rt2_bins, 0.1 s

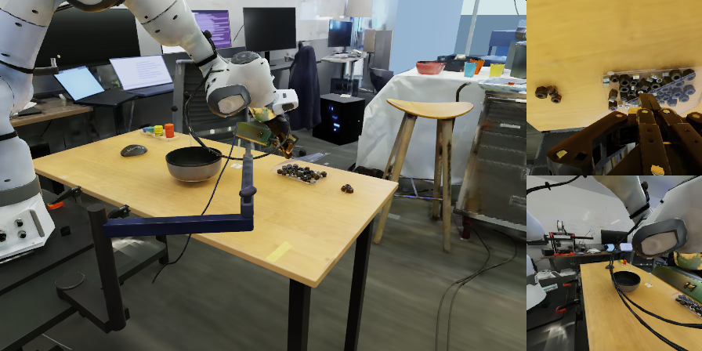R 624 -363 108, 49 -9 -87, 19 98 0, 0. Camera -316 -940 501, 75 53 -39, 58 -81 0

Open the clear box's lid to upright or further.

0 128 128 126 128 128 128 255
